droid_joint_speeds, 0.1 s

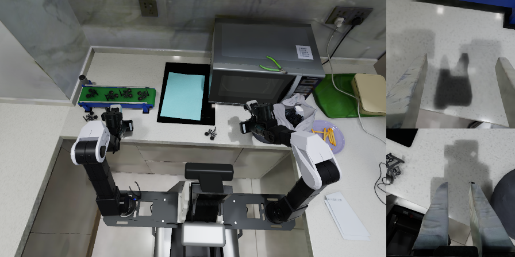R joints 20 103 -51 -2 0 1, 368 -188 143, 62 23 -75, 34 -94 -1, 23. L joints 6 114 -28 -43 -1 -3, 381 383 86, 77 9 -64, 12 -99 0, 65. Camera -105 49 970, 46 0 -89, 3 -100 2

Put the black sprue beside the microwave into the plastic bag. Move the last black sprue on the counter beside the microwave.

[0.20, 0.12, 0.07, -0.18, -0.05, 0.05, 0.76, 0.38, 0.09, -0.14, 0.05, -0.05, 0.06, 0.36]
